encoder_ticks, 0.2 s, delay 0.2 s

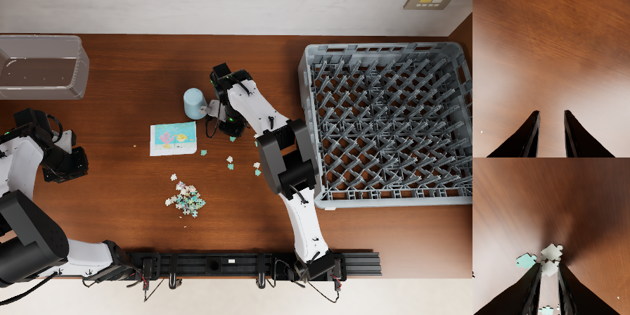R joints 27 136 109 -67 0 -40, 396 -55 17, -6 -3 -100, 91 -41 -4, 17. L joints 27 94 61 -57 -1 7, 245 378 71, 0 1 -100, 35 -94 -1, 24. Camera 32 -45 885, 30 -1 -95, 0 -100 1
2352,3592,3291,1283,2047,1593,17,2359,3116,2741,1400,2032,2123,24

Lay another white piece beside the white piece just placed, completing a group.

2341,3548,3245,1324,2053,1504,13,2359,3116,2741,1400,2032,2123,23
